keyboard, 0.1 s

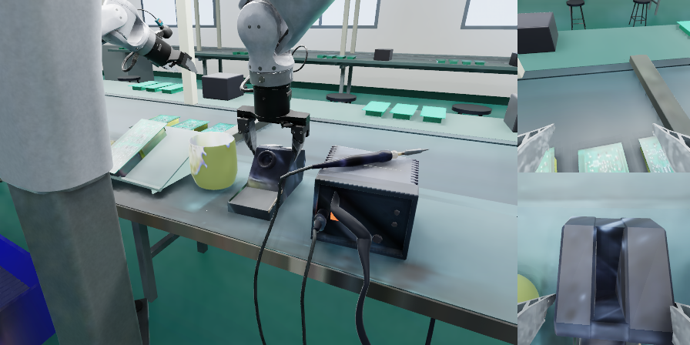R 31 243 644, 7 99 13, 89 0 -45, 81. L -227 136 1079, 48 56 68, 82 -1 -57, 83. Camera 318, 0 40 92, 100 0 0

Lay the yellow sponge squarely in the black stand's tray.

R> r5 s1
